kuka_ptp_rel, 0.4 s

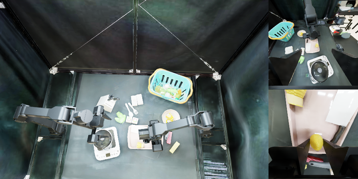R joints -3 106 68 -54 0 2, -41 -151 20, 1 -4 -100, 99 10 0, 31. L joints 1 69 75 -46 0 -1, -40 118 290, -9 -77 -64, -99 11 1, 86. Camera -268 -18 1322, 39 0 -92, 1 -100 0

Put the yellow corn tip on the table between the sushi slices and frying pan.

R: PTP_REL {A1 0.02, A2 -0.89, A3 1.20, A4 -1.87, A5 -0.06, A6 0.10}
R: GRIP(0.0)
